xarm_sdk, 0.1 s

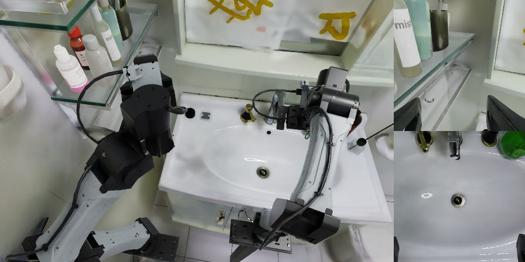R 256 -300 313, 46 -11 -88, -22 -98 1, 98. L 255 119 527, 98 17 -5, 17 -98 2, 56. Camera -144 29 881, 57 -3 -82, -7 -100 -1
right.set_servo_cartesian([256.1, -300.4, 313.1, 179.5, -28.1, -12.4])
right.set_gripper_position(850)
left.set_servo_cartesian([255.2, 118.5, 527.1, 158.4, -87.1, 31.5])
left.set_gripper_position(486)

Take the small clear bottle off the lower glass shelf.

left.set_servo_cartesian([245.8, 146.8, 537.2, 224.9, -88.9, -28.6])
left.set_gripper_position(482)
